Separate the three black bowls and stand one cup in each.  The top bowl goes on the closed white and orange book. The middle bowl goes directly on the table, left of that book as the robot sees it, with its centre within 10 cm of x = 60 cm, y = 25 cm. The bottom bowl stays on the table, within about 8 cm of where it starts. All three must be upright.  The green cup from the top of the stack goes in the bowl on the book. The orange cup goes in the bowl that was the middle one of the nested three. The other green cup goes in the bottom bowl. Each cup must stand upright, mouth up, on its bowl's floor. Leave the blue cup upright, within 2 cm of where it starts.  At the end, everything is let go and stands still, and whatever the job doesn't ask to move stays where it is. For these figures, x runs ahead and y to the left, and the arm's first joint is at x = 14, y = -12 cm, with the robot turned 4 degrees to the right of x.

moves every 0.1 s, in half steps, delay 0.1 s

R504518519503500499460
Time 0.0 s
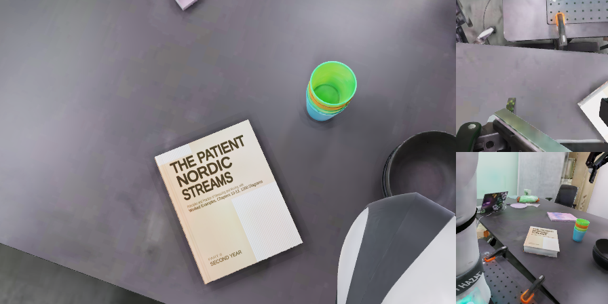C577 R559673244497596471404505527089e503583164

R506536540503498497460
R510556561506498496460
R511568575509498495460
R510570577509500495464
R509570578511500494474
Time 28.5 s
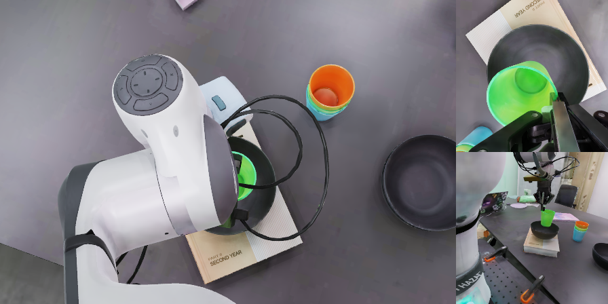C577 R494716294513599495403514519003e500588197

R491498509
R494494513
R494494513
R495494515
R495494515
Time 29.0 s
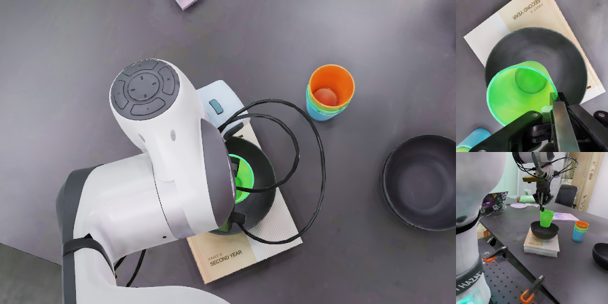C577 R493716294513599495403514519003e500588197

R495496511
R496496509
R498498505
R500498504
hold
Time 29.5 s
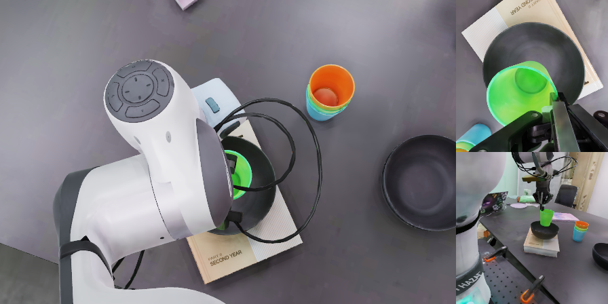C577 R492716295513599497403514519003e500588197

hold
R500522500
R498544499
R498564499
R499574497
R499572497
R500562500
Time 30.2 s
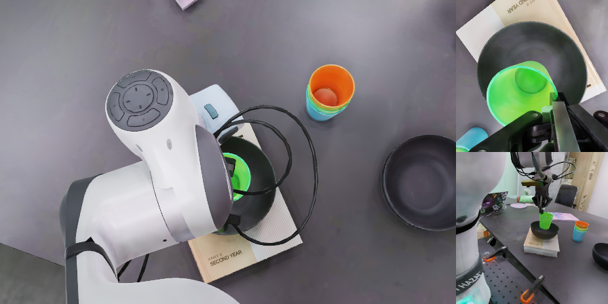C577 R492722295514599498403514519003e500589200

R502546501
R504536502
R504530502
R506530501
R506532501
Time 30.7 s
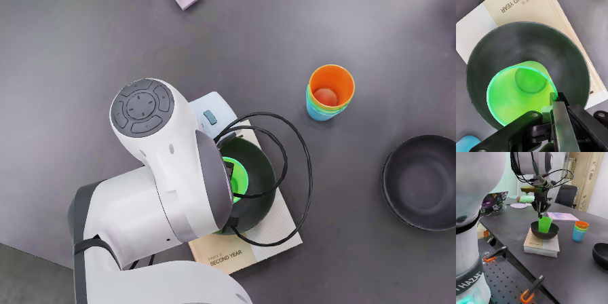C577 R491728295514599498403514519003e500591204

R504534500
R504534500
R504528500
R505520498
R504516500
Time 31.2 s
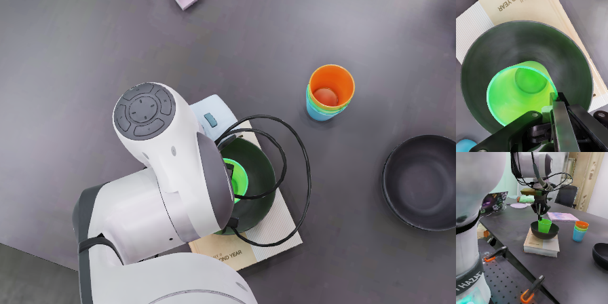C577 R491732295513599498403514519003e500592207

R504512500
R504512500
R504512500
R504510500
R503508499
R500504500
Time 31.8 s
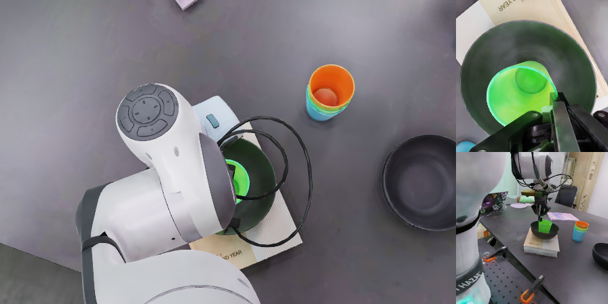C577 R492733295513599497403514520003e500593207

hold
hold
hold
R502498501500500500528
R502498501500500500528
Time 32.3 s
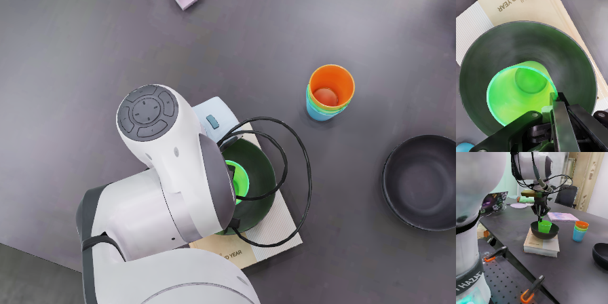C577 R492734295513599497403514519004e500593208

R502498501500500500526
R499498502500500500517
R499498502500498500508
hold
hold
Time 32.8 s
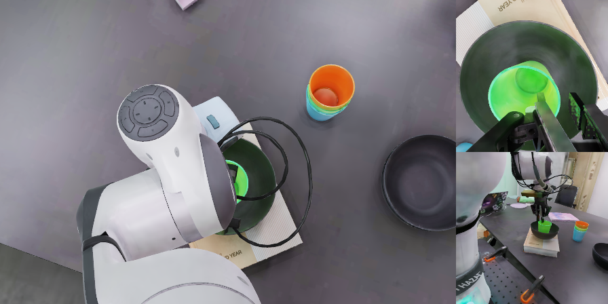C577 R492734295513599497403514519031e500593207

R497482501
R495468502
R500440500
R503416497498500499500
R534426493495500498500
R561444490495498498500
R582468488492498499500
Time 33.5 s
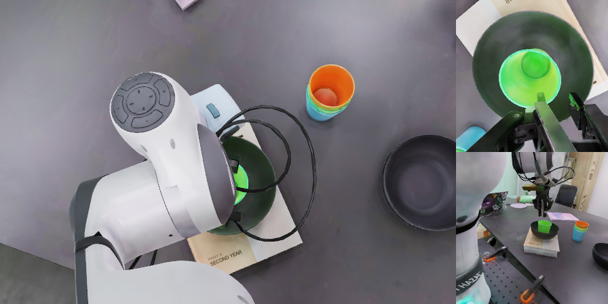C577 R494724298515599500403515520031e500591203

R597490488492498499500
R602504488493498497500
R602508488493498497500
R572508490493496497500
R571512492493496497500
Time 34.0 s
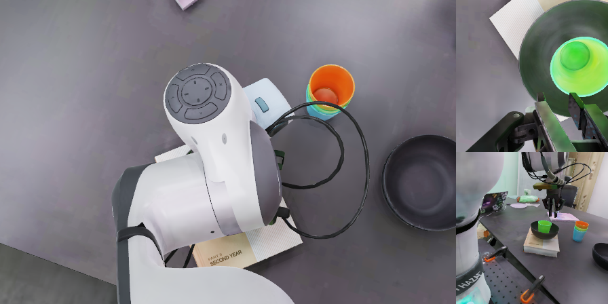C577 R511722298518598499404518521031e503590202

R576516496493496497500
R590518500493496495500
R574516502495496498500
R576516505496496498500
R579518509497494497500
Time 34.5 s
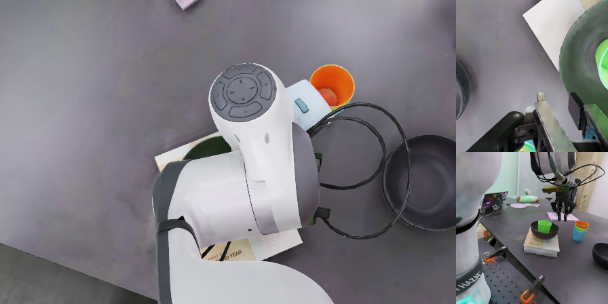C577 R525723297521598497405521521031e506590203

R591520512497494497500
R572518510497496497500
R576518512
R580520511497496497500
R591520512497494497500
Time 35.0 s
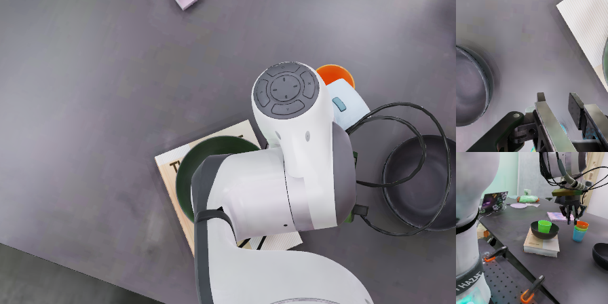C577 R539725297524597496405524521031e509592206

R574518511496494498500
R577522510496496498500
R578524512
R580526511498496499500
R574524511
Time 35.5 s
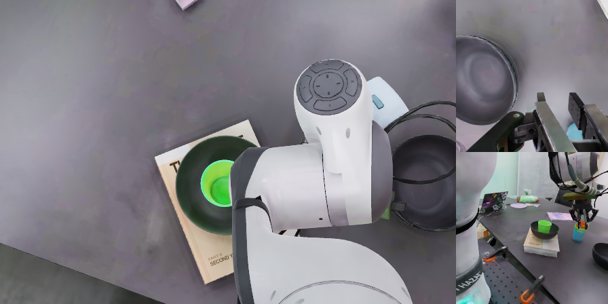C577 R553727298526596495406527521031e512594209

R564528509498494499500
R551528509498494499500
R540528509
R534528508
R530524507
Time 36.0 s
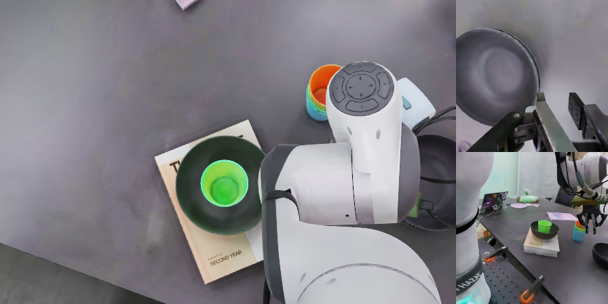C577 R562731299528596495406528520031e515597212

R528522506
R526520505
R526518505
R526518505
R520516504
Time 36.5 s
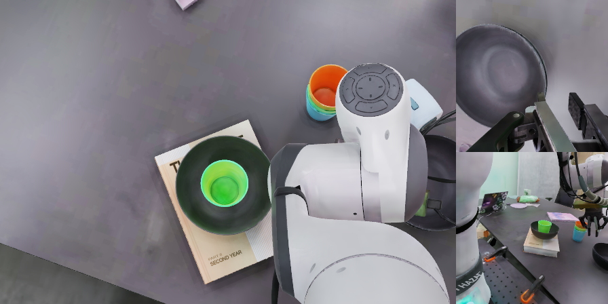C577 R565733299528596495406528520031e517599214

R515514505
R512510503
R510508502
R510508502
R510508502
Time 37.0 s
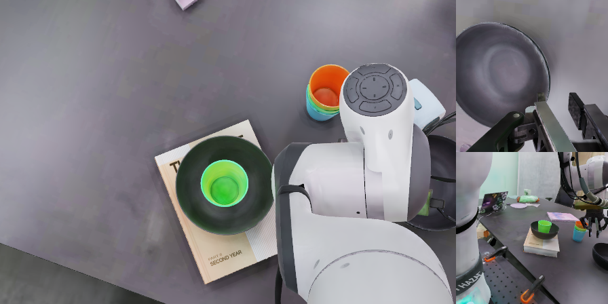C577 R567734300528596495406528520031e517600215

R508508501
R504506502
R499504502
R497502503
R495500502
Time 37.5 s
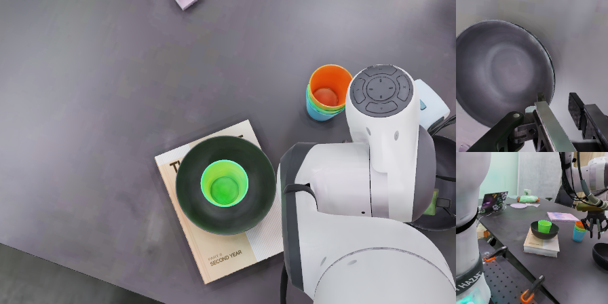C577 R569735300528596495406528518031e518600216

R496498500
hold
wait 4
R503516497
R508532497
R511542496
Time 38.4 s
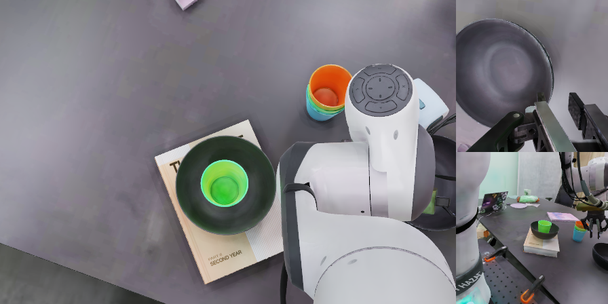C577 R568735300527596495406528518031e519601216

R510542498
R511538500
R510532502
R512526503
R514524504
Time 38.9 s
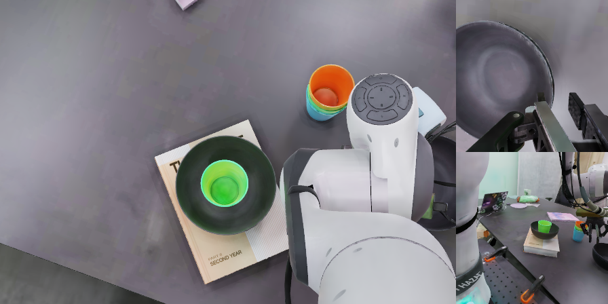C577 R569742299526596495405527518031e520603219

R514522504
R514522504
R514520504
R512514503
R512510503
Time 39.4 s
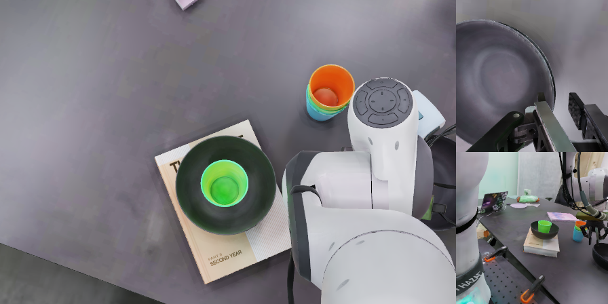C577 R570745299526596495405526518031e521605221

R510506502
R510504502
R510504502
R508504501
R508504501
R504502502
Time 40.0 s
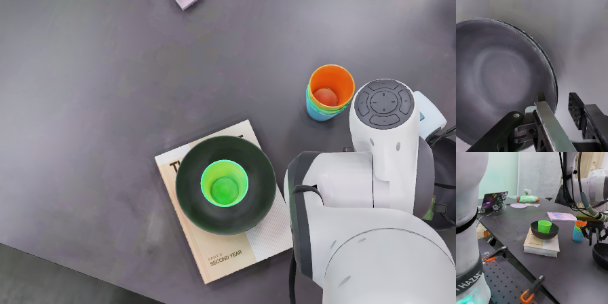C577 R571746299526596495405527518031e521606221

hold
hold
hold
hold
hold
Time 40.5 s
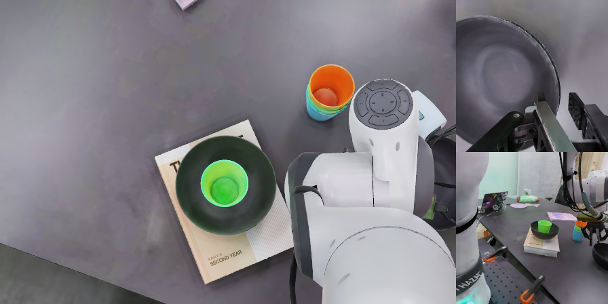C577 R571746299527596495405527518031e521606222

hold
hold
R501500498499502497469
R501500498499500497469
R499500497498500499473
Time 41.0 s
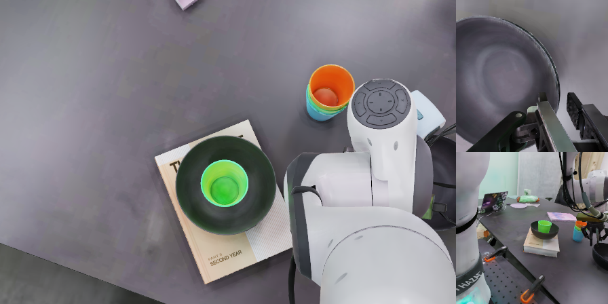C577 R571746300528596495406528519023e521606222

R499500497500500500482
R499500497500500500491
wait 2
R499484497
R499468497
R499438497
R499410497
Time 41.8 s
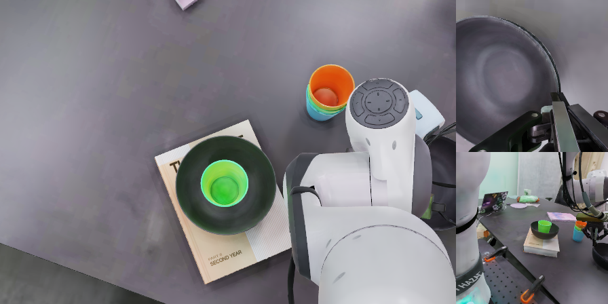C577 R571746300528596495406529519003e520605221

R487372494
R474348490
R444340488
R420344484496496505497
R401378480495496507497
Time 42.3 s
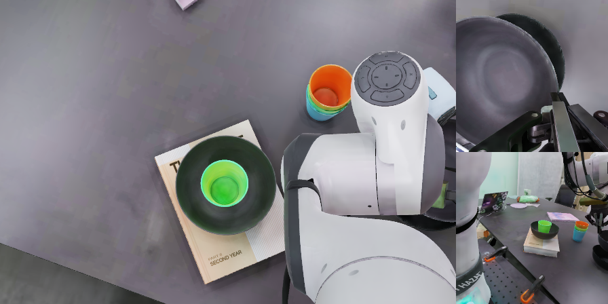C577 R570725302531595496407531521003e517598213

R392410476497496507497
R393436475497498507497
R422460474497500507497
R422472474496502505497
R417480476
